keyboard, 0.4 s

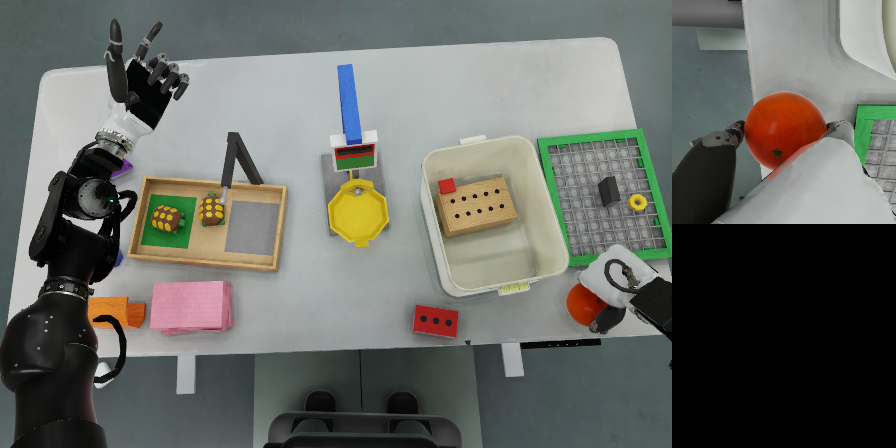R 383 872 123, 12 98 -18, -2 18 98, 68, tips 45 80 228, 54 168 222, 11 109 168, -6 123 161, -22 138 155. L -290 634 482, 52 -60 61, 15 77 63, 94, tips -70 60 227, -75 178 213, -16 105 170, 1 120 164, 17 134 159. Camera 869, -5 96 29, 100 5 0

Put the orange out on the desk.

R> f8 x18
